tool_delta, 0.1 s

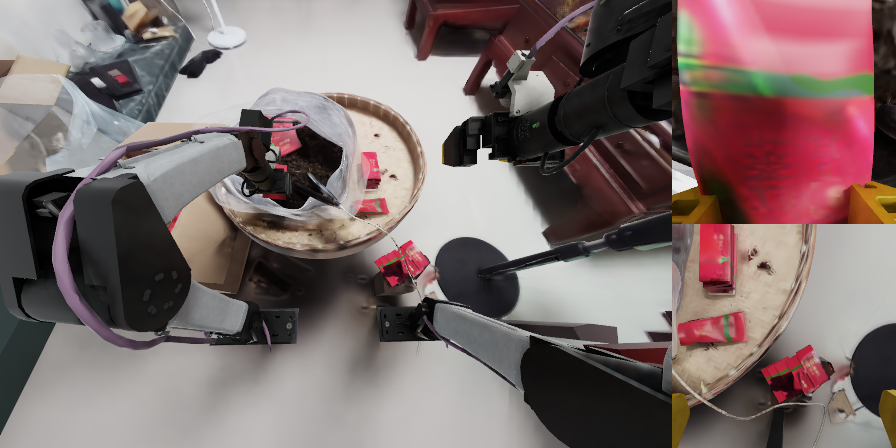R 256 262 251, -3 89 45, 100 1 4, 94. L -176 484 328, -4 96 29, 100 3 2, 52. Camera 990, 1 91 41, 100 -1 0

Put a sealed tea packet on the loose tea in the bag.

R500500500 L512506494496506499495
